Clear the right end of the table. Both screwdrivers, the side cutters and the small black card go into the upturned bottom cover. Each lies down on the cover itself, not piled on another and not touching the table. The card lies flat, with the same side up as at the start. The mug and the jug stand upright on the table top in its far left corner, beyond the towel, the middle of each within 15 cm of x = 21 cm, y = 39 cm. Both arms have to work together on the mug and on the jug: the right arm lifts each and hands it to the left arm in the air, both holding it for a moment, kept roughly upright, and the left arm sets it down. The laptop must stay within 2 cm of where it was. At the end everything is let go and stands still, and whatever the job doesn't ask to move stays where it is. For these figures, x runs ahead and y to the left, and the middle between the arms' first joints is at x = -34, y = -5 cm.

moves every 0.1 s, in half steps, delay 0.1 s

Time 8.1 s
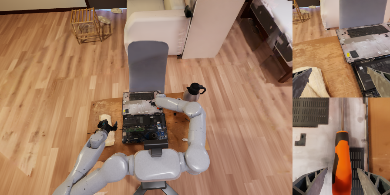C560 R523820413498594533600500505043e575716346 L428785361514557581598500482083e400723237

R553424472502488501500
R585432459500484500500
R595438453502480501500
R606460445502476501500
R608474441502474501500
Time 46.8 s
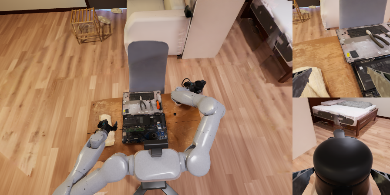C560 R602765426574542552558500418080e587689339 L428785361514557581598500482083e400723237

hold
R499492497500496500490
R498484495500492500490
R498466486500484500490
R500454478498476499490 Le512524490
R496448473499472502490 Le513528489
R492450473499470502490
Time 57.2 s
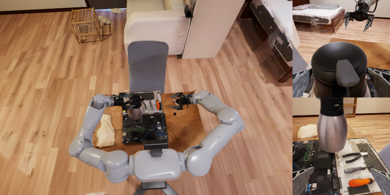C560 R546772394411544515516499599083e611696324 L472758390586542528531499405079e400735297

R601596523494544495500 L440502529501466503490
R600596521494542495500 L439502531502466501490
R599598522494542495500 L439502531502466501490
R596598519494538495500 L439504531501466503490
R594596515494534495500 L440502529501468503490
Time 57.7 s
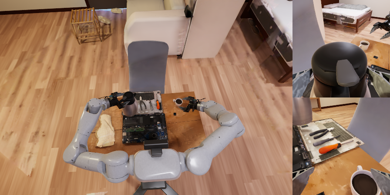C560 R571793404425547547553499585083e615706322 L458759397574542553558499419079e396732288

R568574508495524497500 L440502529501468503490
R540554501495512497500 L437500530501466503490
R515530497 L437500530501466503490
R502516492 L437498530501468503490
R497508489 L437498530503468504490
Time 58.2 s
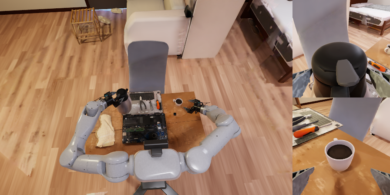C560 R584805407435550558566499575083e614713323 L445760405556543571579498439079e394730283

R497508489 L436496532503466504490
R496508491 L437498530503468504490
R497508489 L437498530504470502490
R497506492 L434502531504470502490
R498504495 L433508533503472504490
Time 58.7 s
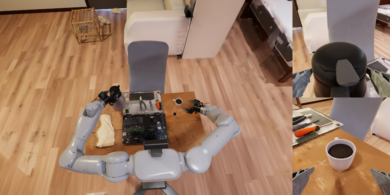C560 R584805407435550557566500575083e614714323 L431761412534543584593498463079e394730281

R499504497 L432516530503476504490
L433518528503480504490
L450524521504486505490e511528506
L468532515504492505490e512528504
L485532508
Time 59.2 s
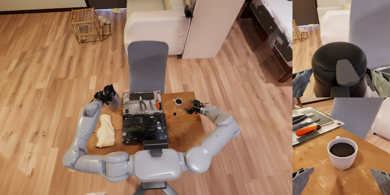C560 R583806406434550556565500576083e614714323 L418768417520543588598499478079e396735283

L487528504
L487520495
L485522485
L483524476
L482526470495498504490
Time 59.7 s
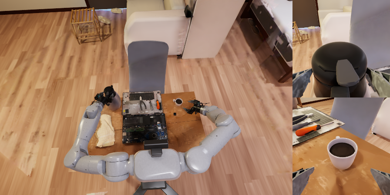C560 R583806406434550556565500576083e614714323 L418772417520540589598498478079e396737282

L483526468495498504490
L482526470497498505490
L483526476495498504490
L483526480495498506490
L485524485495498506514
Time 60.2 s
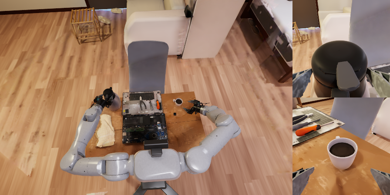C560 R583806406434550556565500576083e614714323 L417772411521539590598498478079e394733277

L485520490495498506505
L486520493495498506500
L485518494495498506500
L484518487495498504500
L483516480495498504500
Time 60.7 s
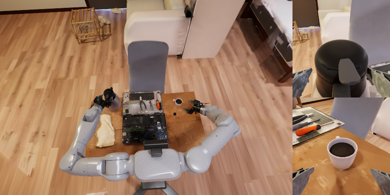C560 R583806406434550556565500576083e614714323 L417772411521540589598498478082e394731276

L478512459495498506500
L477508445496498507500
L471506422494498508500
L470506407491500509500
L469510405491502513500
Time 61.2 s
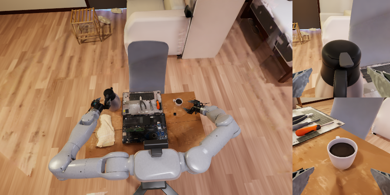C560 R583806406434550556565500576083e614714323 L414767400521537591598495480082e391711271

L469514405489502512500e534354513
L472512429491500509500e529410504
L477510454493500510500
L484512474495500506500
L487512486497500505500
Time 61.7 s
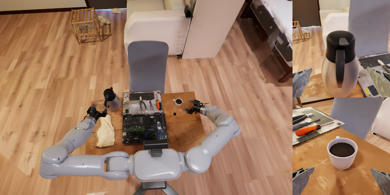C560 R583806406434550556565500576083e614714323 L411766385520540589598498479082e396683273

L489512492497498505500
L489514492495500504500
L489514492495500504500
L485512494497498505500
L491510495
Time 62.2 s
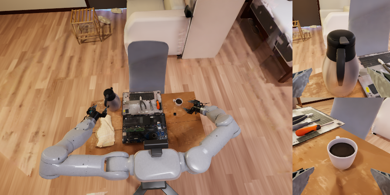C560 R583806406434550556565500576083e614714323 L410766384520541589598499479082e396682273

L496508495
L496504498
hold
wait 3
R496504503
R493508505
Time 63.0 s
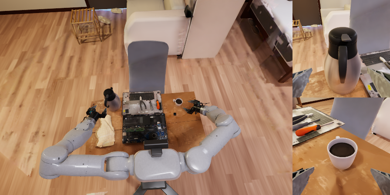C560 R583806406434550556565500576083e613714323 L409768383519542589598500480082e396682273

R482520513
R475532521
R466540525
R462546525
R463544523
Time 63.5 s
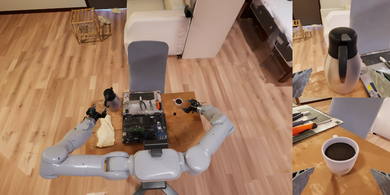C560 R578812412435550557566500575083e608720327 L409768383519542589598500480082e396682273

R465540520
R470530518
R474520516
R483512511
R487508507
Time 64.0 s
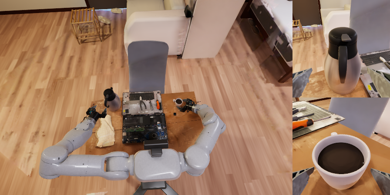C560 R571819417434550557565500576083e601728332 L409768383519542589598500480082e396682273

R495504502500500500460
R497502501500500500460
R500500500500502500460
R500500500500502500460
R501500498500500500460
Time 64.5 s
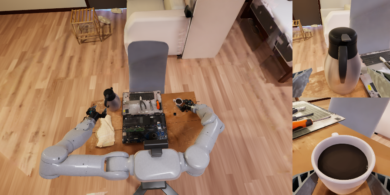C560 R570820418435550557566500575059e600729332 L409768383519542589598500480082e396682273

R503500499500500500460
R503494499
R503486499
R501468503
R501452507
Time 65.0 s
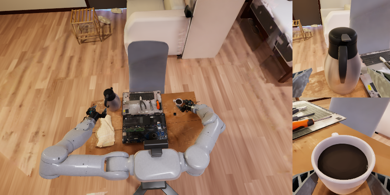C560 R570819416435551556566501576059e601727332 L409768383519542589598500480082e396682273

R501454507
R502462505
R502478505
R502488505
R500494504
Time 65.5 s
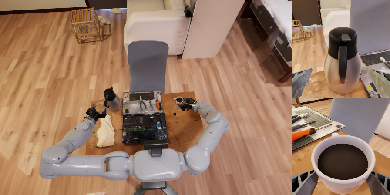C560 R570812417435550557566501575059e604720331 L409768383519542589598500480082e396682273

R500494504
R500494504
R500494504
R499496502
hold
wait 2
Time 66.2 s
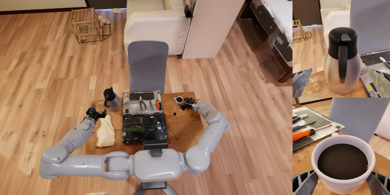C560 R570811417435550557566500575059e604720331 L409768383519542589598500480082e396682273

hold
R488492496500496500490 L513502496500508500500
R476486490500492500490 L527504492500514500500
R450466478500486500490 L558508483500530500500
R428452469500480500490 L587512476498544499500
R412442465502476501490 L597514479499548497500
R409442463502474501490 L603514484501550498500
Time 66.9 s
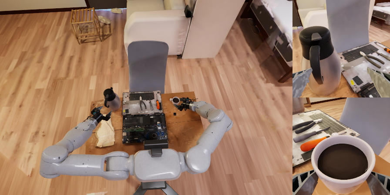C560 R559805412429550549556500583059e605713332 L424769379541542581589500455082e395685274

R403452461500474500490 L606514497501552498500
R399460460500472500490 L605514507501552498500
R394472453500470500490 L577506513501542498500
R434486470500482500490e490494506 L556500514501526494500
R432490471500482500490e486498509 L577514509499538497500e531446627
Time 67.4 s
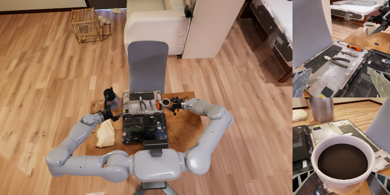C560 R535795402419550531536500593059e601704334 L447771379571542557562501422082e392702279

R414490462500476500490 L602528504497552501500e551446658
R389488449499468502490 L608532505495558504500
R388486450499468502490 L603526506496554503500
R389488449500468500490 L596522510499550502500
R393492446498470499490 L569516507500536500500
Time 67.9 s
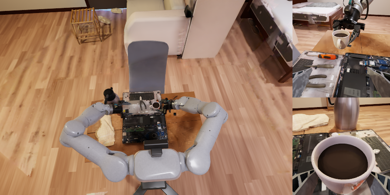C560 R513791392414549513515500599059e594702338 L471775381588542521523500403082e403695309

R398492449498472499490 L545512505500522500500
R426496461498478499490 L520508501500508500500
R450498474500484500490 L507502499
R479502489500494500490e494510503
R492502494e503508499 Le508494506
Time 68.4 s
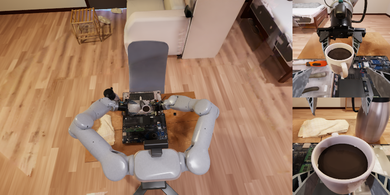C560 R495789384413550498497500600059e585702343 L479777382590542509509500400082e410698320

Le508494506
R501504498
R499504497
R499504497
hold
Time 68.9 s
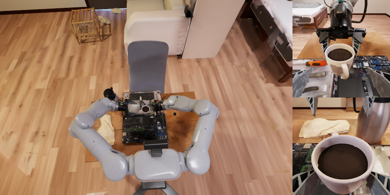C560 R494789383413549497497500600059e585703343 L479777382590542508509500400082e411697320

hold
hold
hold
hold
L508504502
L515506501
